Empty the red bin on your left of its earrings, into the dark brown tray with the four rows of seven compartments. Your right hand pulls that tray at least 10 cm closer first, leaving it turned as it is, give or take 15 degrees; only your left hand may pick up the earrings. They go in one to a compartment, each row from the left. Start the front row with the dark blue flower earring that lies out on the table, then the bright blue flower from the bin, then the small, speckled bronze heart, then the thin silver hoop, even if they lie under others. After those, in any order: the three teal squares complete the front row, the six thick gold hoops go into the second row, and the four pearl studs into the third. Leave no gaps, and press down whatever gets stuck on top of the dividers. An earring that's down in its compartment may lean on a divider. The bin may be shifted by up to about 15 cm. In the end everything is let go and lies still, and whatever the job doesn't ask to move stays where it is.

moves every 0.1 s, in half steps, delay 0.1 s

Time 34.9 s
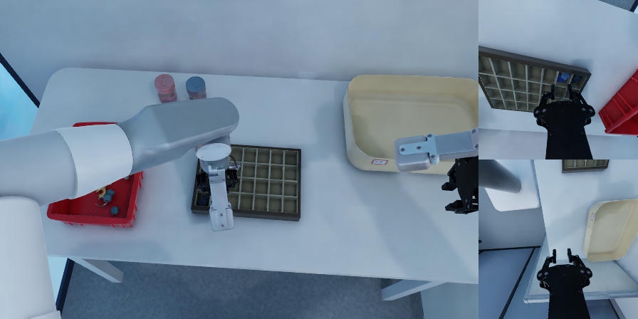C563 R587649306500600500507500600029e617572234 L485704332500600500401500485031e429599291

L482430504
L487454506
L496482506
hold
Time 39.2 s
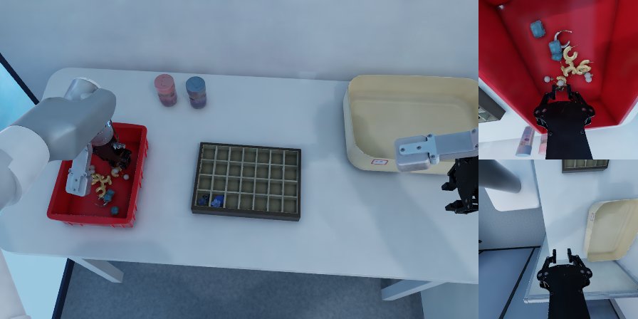C563 R587649306500600500507500600029e617572234 L424712352500600501403500526026e412607285

L503504501500500500492e495512498
L501504497500500500492
L499504498500500500492
L501504497500500500493
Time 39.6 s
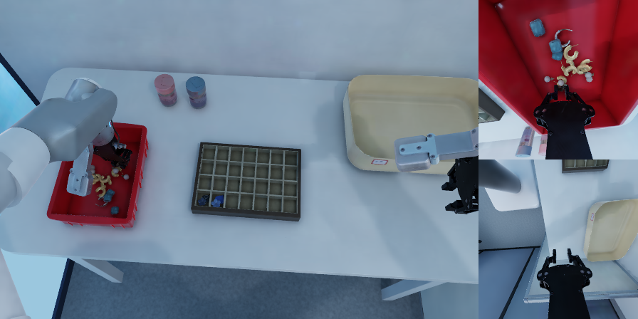C563 R587649306500600500507500600029e617572234 L424712353500600501403500526016e412608284

L502490499500500500494
L502476499500500500494
L503448501500500500495
L504426503500500500495
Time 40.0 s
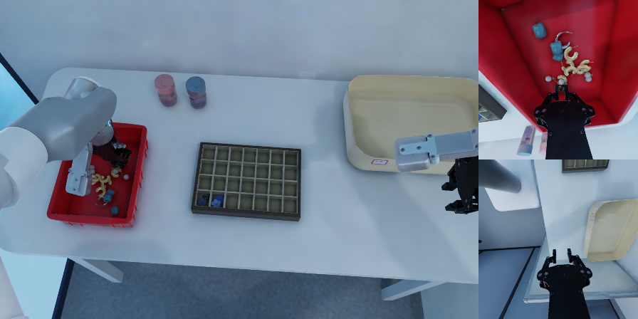C563 R587649306500600500507500600029e617572234 L424709352500600500403500526013e411607284

L507418505502500499506
L507420505
L509426505
L506432504
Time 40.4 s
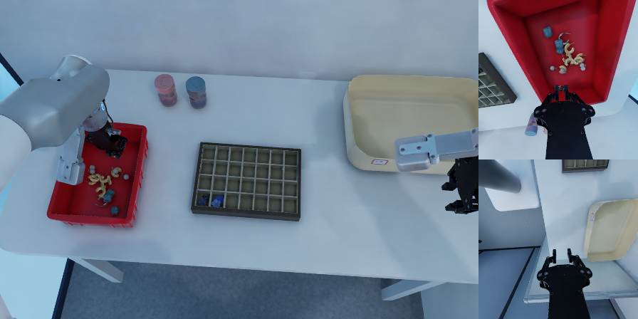C563 R587649306500600500507500600029e617572234 L425695352501600500403501525013e410599282

L506458504
L502482504
hold
hold
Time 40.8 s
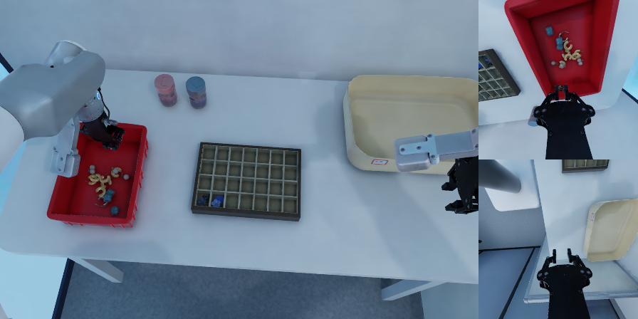C563 R587649306500600500507500600029e617572234 L426688352500600501403500525013e411593281

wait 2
L514500502500504500500e505498502
L552504506504508498500e518496509
L603512505505514497500e535492516
L646516498505520496500e553490525
